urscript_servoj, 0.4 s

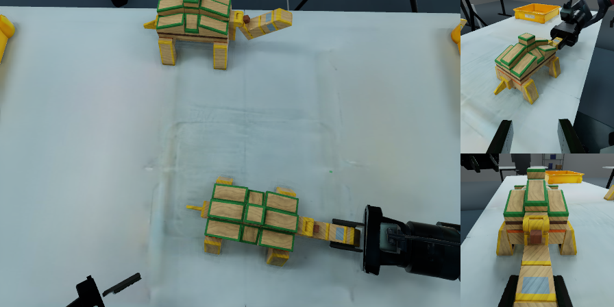R joints -5 -35 4 -66 -119 81 140, 168 -210 56, 17 95 -28, 98 -18 0, 31. L joints 43 39 -11 -124 119 36 -145, 66 132 139, 46 -78 -42, -86 -51 0, 47. Camera 154 0 623, 29 0 -96, 2 -100 1
servoj([-0.0803, -0.6066, 0.0757, -1.1570, -2.0845, 1.4113, 2.4478]) # right
rq_move(88) # right
servoj([0.7550, 0.6847, -0.1958, -2.1729, 2.0779, 0.6331, -2.5297]) # left
rq_move(5) # left

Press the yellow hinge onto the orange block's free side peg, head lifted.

servoj([0.0815, -0.7556, 0.1142, -1.5501, -1.9985, 1.1386, 2.6799]) # right
rq_move(255) # right
rq_move(0) # left
